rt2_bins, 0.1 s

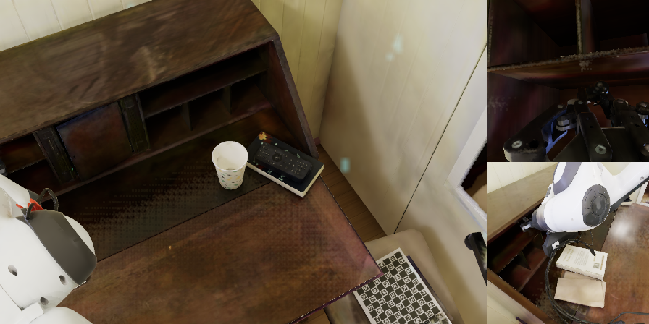R 768 151 161, 84 -24 -49, 28 96 1, 19. Camera -135 -68 1198, 50 -25 -83, -44 -90 0

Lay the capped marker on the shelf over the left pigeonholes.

0 130 128 127 128 128 128 255
